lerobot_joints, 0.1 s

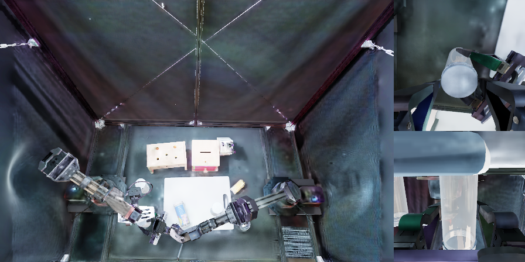R joints 21 61 -34 71 -43 -58, -132 257 62, 33 93 -16, -94 33 1, 47. L joints -30 -17 37 0 68 -129, -132 249 135, -1 -1 -100, 15 -99 1, 51. Camera -229 18 1237, 45 -2 -89, 1 -100 2
{"right_j1.pos": 21.0, "right_j2.pos": 61.1, "right_j3.pos": -34.4, "right_j4.pos": 71.3, "right_j5.pos": -43.2, "right_j6.pos": -58.1, "right_grip.pos": 75, "left_j1.pos": -30.1, "left_j2.pos": -17.1, "left_j3.pos": 37.1, "left_j4.pos": -0.2, "left_j5.pos": 68.3, "left_j6.pos": -129.4, "left_grip.pos": 81}

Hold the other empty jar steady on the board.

{"right_j1.pos": 20.9, "right_j2.pos": 61.0, "right_j3.pos": -34.1, "right_j4.pos": 72.0, "right_j5.pos": -42.7, "right_j6.pos": -58.8, "right_grip.pos": 69, "left_j1.pos": -29.9, "left_j2.pos": -16.0, "left_j3.pos": 37.1, "left_j4.pos": -0.1, "left_j5.pos": 68.2, "left_j6.pos": -122.0, "left_grip.pos": 17}
